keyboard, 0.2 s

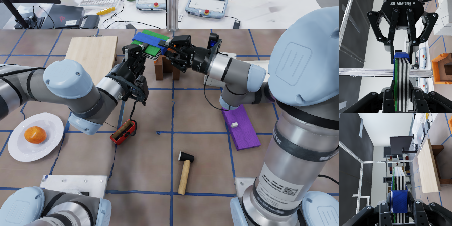R -25 405 476, -90 0 43, 0 100 1, 31. L -85 404 467, 45 0 89, 2 100 -1, 21. Camera 725, -1 87 49, 100 1 0

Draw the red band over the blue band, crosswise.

R> x31 L> x21
